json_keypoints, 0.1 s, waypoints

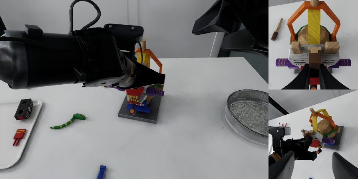R 258 -143 357, 73 38 -56, 6 -86 -50, 50. L 366 -16 198, 71 -19 -68, -26 -97 0, 13. Camera -2 -21 470, 76 1 -65, 0 -100 -1
{"right": {"points": [170.6, -189.0, 424.2, 256.2, -113.0, 374.2, 260.7, -173.2, 339.0]}, "left": {"points": [281.3, 7.4, 279.4, 362.1, -31.7, 198.1, 370.6, -0.2, 198.0]}}

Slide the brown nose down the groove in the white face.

{"right": {"points": [170.7, -188.0, 424.4, 256.8, -112.9, 373.8, 261.0, -173.5, 339.2]}, "left": {"points": [282.4, 6.0, 259.0, 363.7, -25.6, 176.0, 368.9, -6.3, 176.1]}}
